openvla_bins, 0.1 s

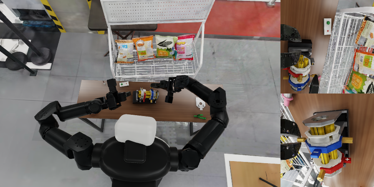R 91 -57 1321, -64 1 77, -76 -17 -63, 12. L -92 -3 1219, 30 -17 94, 94 -14 -32, 20. Camera 1327, -1 -35 -94

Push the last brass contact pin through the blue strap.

128 129 127 128 128 128 0 128 128 128 128 128 128 52
